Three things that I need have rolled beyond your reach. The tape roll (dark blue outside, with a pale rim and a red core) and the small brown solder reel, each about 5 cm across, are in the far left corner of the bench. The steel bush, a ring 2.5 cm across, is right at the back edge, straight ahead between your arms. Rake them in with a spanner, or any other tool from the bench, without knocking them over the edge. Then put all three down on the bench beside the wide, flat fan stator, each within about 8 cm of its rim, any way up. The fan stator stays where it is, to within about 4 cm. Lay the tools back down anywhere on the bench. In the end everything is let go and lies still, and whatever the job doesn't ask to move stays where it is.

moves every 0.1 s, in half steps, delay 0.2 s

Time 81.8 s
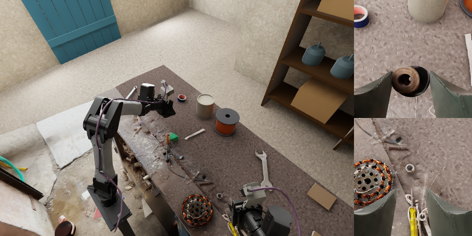C546 R549677321481541589598500520042 L494687447577543548554498416051

L531472397508532497490
L529476396507532495490
L528480394505532497490
L526482393504532498490
L528480394505530497490
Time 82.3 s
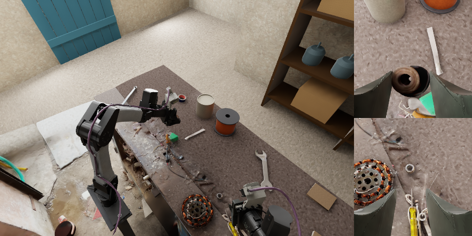C546 R549677321481541589598500520042 L501685430584541535538499408051

L527482396505530497490
L525484395505530497490
L522488398504530495490
L521496396504528495490
L520506398503526497490
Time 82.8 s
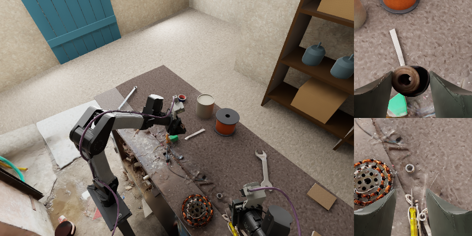C546 R549677321481541589598500520042 L507684414589541521523500403051

L521510402503524497490
L519512408504520495490
L518518409504518495490
L515522412503516497490
L514526414501514498490
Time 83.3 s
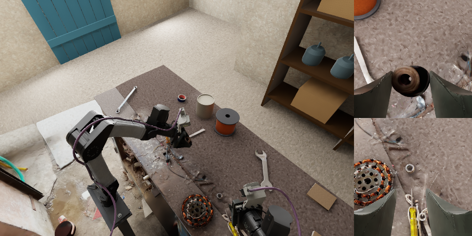C546 R549677321481541589598500520042 L514688394591541505506500400051

L512526415501512498490
L513528418498512499490
L511532420497510500490
L511538420497510500490
L510548418496510505490
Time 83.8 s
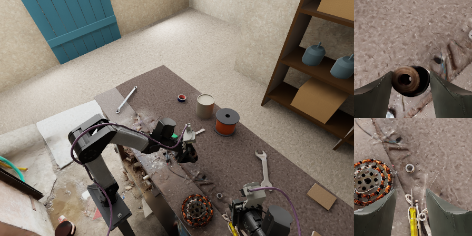C546 R549677321481541589598500520042 L521693377592539495493502400051

L505556427495508506490
L503552439496506505490
L493542459496502505490
L489542470496500507490
L490540475
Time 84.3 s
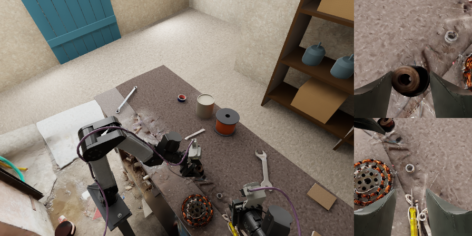C546 R549677321481541589598500520042 L526699363592538486484503401051

L490540475
L486536480
L485530487
L485526490
L484528488
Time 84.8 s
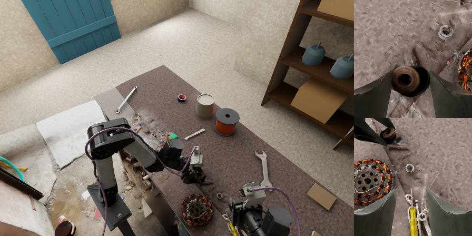C546 R549677321481541589598500520042 L527705359591539486484502401051

L483528486
L483524486
L484522488
L484520488
L482518490
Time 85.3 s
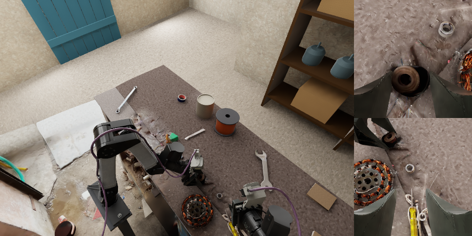C546 R549677321481541589598500520042 L528708358591539486484502401051

L482514490
L482510493
L484510491
L484510491
L487506494
